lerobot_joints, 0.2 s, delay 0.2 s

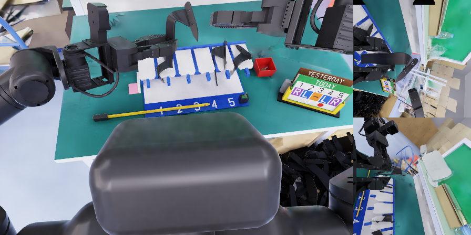R joints -41 -61 9 -128 -148 41 -55, 460 -124 414, 62 63 -47, 36 -76 -54, 15. L joints -61 58 -56 -123 96 27 11, 494 -11 323, 53 -79 -30, -76 -60 25, 32. Camera 5 4 775, 50 -4 -87, -7 -100 0
{"right_j1.pos": -41.4, "right_j2.pos": -61.0, "right_j3.pos": 8.8, "right_j4.pos": -127.7, "right_j5.pos": -148.4, "right_j6.pos": 40.7, "right_j7.pos": -54.6, "right_grip.pos": 14, "left_j1.pos": -61.1, "left_j2.pos": 58.3, "left_j3.pos": -56.4, "left_j4.pos": -123.3, "left_j5.pos": 95.7, "left_j6.pos": 27.5, "left_j7.pos": 11.2, "left_grip.pos": 30}

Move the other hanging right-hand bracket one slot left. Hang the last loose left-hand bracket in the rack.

{"right_j1.pos": -41.3, "right_j2.pos": -61.0, "right_j3.pos": 8.7, "right_j4.pos": -127.7, "right_j5.pos": -148.5, "right_j6.pos": 40.7, "right_j7.pos": -54.6, "right_grip.pos": 15, "left_j1.pos": -59.9, "left_j2.pos": 57.9, "left_j3.pos": -56.5, "left_j4.pos": -123.6, "left_j5.pos": 93.7, "left_j6.pos": 25.3, "left_j7.pos": 9.0, "left_grip.pos": 0}
